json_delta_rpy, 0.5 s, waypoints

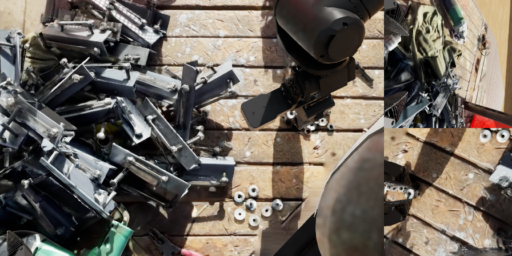R 180 -101 13, 0 0 -100, 95 -31 0, 20. L 375 445 199, 74 -32 -59, -39 -92 2, 92. Camera 152 207 1018, 14 -14 -98, -70 -71 0

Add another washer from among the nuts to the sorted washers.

{"right": {"position": {"x": 0.0, "y": 0.3, "z": 13.5}, "rotation": {"roll": 0.0, "pitch": -0.1, "yaw": 0.0}, "grip": 0.10}}
